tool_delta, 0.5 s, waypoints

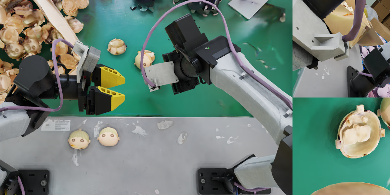R 116 754 285, -19 96 19, -31 -25 92, 50. L -22 657 210, 100 3 0, 2 -66 -75, 74. Camera 849, 6 96 28, 100 -6 0

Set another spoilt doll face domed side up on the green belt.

R534499455464545485490 L504502502500503502501
